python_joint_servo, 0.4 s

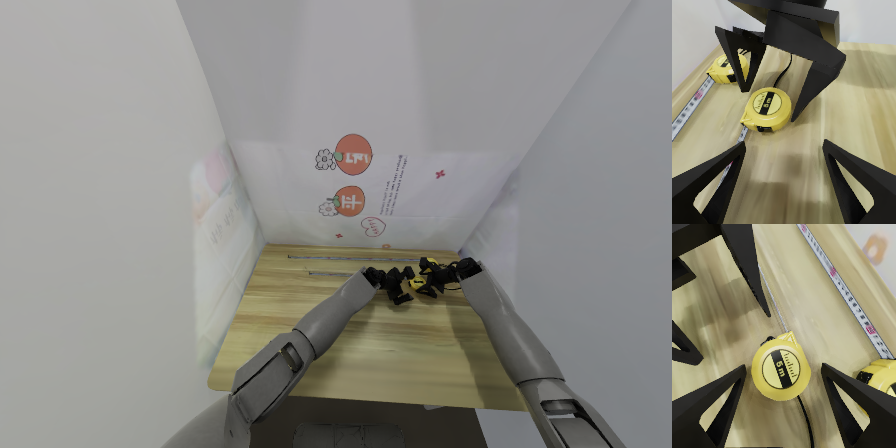R joints -12 -26 6 75 25 -17 71, 602 -301 32, 25 52 -82, 90 -44 0, 89. L joints 29 5 -52 -61 3 14 41, 570 -231 37, 11 -81 -57, -99 -13 -1, 89. Torso joints -228. Base. Camera 158 61 800, 72 0 -69, 0 -100 0
right.servo_j([-0.201, -0.454, 0.104, 1.302, 0.432, -0.294, 1.245])
right.gripper.move(0.089)
left.servo_j([0.509, 0.091, -0.913, -1.070, 0.051, 0.251, 0.716])
left.gripper.move(0.089)
torso.move(-0.228)
base.move(0.000, 0.000, 0.000)

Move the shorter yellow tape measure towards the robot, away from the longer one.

right.servo_j([-0.201, -0.451, 0.106, 1.293, 0.432, -0.287, 1.242])
right.gripper.move(0.048)
left.servo_j([0.513, 0.078, -0.915, -1.048, 0.050, 0.240, 0.713])
